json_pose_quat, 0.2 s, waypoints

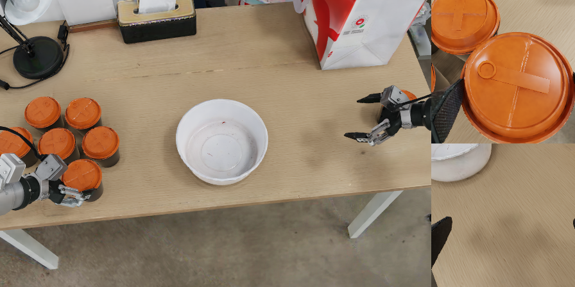R 616 -327 165, 42 64 -64, 84 -55 0, 98. L 571 311 112, 41 -50 -76, -77 -64 0, 86. Camera 175 54 1004, 44 -6 -89, -13 -99 0
{"right": {"position": [0.616, -0.327, 0.165], "rotation": [0.203, -0.797, -0.431, -0.372], "gripper": 0.098}, "left": {"position": [0.571, 0.311, 0.112], "rotation": [0.145, 0.849, -0.401, 0.313], "gripper": 0.086}}

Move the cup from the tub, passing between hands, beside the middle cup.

{"right": {"position": [0.616, -0.363, 0.158], "rotation": [0.188, -0.813, -0.399, -0.379]}, "left": {"position": [0.583, 0.338, 0.097], "rotation": [0.135, 0.865, -0.367, 0.315], "gripper": 0.045}}
